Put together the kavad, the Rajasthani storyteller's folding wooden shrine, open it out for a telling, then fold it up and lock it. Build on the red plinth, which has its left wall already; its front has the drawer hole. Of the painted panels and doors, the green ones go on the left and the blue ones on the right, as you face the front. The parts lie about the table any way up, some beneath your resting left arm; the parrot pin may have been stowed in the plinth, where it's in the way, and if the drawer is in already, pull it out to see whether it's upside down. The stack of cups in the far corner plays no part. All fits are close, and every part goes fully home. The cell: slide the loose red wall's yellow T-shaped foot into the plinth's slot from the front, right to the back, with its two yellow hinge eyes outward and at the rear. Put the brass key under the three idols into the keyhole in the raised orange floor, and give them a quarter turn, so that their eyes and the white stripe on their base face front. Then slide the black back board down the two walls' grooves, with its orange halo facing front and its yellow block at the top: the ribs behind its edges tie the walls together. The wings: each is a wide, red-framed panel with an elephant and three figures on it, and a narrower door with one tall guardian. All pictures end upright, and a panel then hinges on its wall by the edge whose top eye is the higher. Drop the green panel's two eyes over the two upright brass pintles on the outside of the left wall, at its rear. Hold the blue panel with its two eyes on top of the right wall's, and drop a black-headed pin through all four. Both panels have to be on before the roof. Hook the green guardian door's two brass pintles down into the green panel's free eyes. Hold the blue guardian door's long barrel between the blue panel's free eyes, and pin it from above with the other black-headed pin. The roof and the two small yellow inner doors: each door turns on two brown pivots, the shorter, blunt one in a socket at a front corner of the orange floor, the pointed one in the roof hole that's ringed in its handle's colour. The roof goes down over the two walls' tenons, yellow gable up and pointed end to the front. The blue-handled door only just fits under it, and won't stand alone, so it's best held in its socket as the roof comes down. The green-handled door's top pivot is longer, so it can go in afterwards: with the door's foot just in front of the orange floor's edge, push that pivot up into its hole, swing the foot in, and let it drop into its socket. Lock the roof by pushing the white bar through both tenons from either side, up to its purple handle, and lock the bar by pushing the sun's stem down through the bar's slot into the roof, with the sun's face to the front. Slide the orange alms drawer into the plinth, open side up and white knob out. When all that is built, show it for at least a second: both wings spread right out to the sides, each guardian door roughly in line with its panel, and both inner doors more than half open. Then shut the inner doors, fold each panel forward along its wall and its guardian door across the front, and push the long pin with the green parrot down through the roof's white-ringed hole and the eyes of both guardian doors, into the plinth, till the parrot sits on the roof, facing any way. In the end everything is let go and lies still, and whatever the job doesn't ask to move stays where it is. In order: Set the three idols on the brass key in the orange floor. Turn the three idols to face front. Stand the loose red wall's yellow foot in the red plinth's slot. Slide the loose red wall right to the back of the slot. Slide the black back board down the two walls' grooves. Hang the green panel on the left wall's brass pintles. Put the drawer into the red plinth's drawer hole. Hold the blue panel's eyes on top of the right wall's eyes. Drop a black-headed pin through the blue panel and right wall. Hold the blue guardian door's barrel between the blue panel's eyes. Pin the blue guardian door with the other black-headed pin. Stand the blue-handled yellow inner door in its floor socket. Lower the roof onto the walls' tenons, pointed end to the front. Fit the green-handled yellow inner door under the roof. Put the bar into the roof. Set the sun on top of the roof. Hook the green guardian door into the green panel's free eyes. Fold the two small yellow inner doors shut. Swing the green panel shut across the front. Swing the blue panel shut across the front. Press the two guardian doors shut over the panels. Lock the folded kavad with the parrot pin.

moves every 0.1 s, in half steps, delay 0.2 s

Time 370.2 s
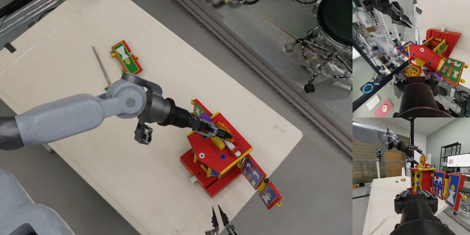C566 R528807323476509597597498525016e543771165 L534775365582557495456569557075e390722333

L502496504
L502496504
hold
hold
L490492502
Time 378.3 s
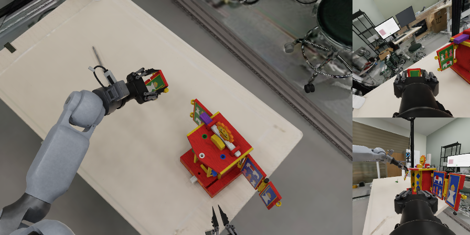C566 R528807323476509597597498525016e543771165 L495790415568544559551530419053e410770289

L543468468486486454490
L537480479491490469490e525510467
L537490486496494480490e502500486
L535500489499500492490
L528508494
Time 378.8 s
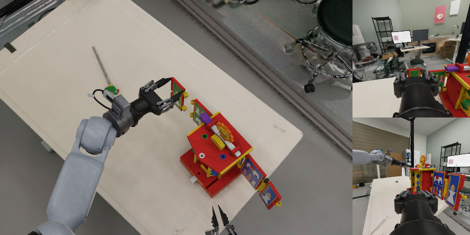C566 R528807323476509597597498525016e543771165 L506784408572525565566502425053e423776275

L514504498e488496508
L506500499e483496505
hold
hold
hold
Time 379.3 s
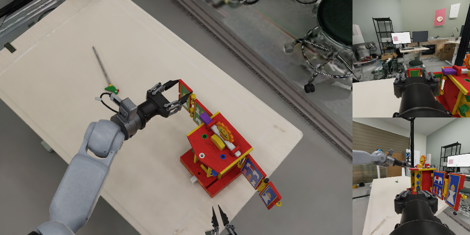C566 R528807323476509597597498525016e543771165 L510785407572525564566501425053e421776275

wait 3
L499504498
L499510498501498502490
L499512498
L500510496e468490508
L499508498e461486511
L498510496
L501508497
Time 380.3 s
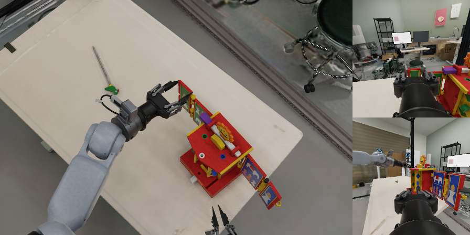C566 R528807323476509597597498525016e543771165 L509787407572525565567501426053e419775276

L499504503
L501502502e479492512
L503500501e475490513
L502504495
L501504493
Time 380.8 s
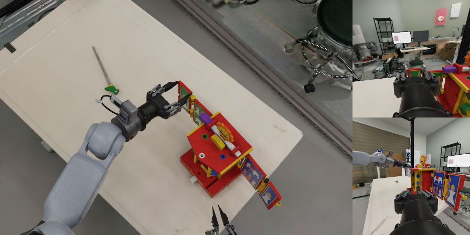C566 R528807323476509597597498525016e543771165 L510787407572525565567501426053e415774277

L498502496
L497500499
L500502500e484492509
L503504503e483492512
L503506501
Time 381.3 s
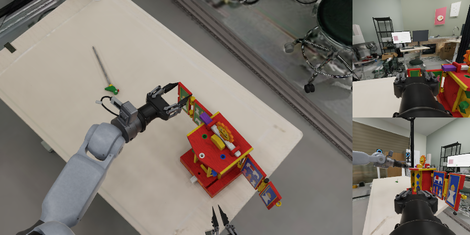C566 R528807323476509597597498525016e543771165 L509788407572525565567501426053e413773278

L500506500
hold
hold
hold
hold
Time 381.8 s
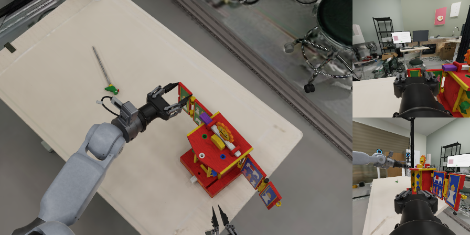C566 R528807323476509597597498525016e543771165 L510789407572525565567501426053e411772279

L500504500
L500506500
L500508500
L500508500
L500510500
L500510500
L500508500e492496506
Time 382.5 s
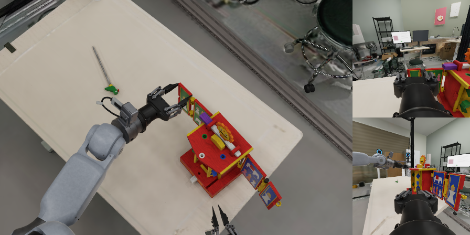C566 R528807323476509597597498525016e543771165 L510790407572525565567501426053e411772279

Le492496506
hold
hold
hold
L500502500500500500514
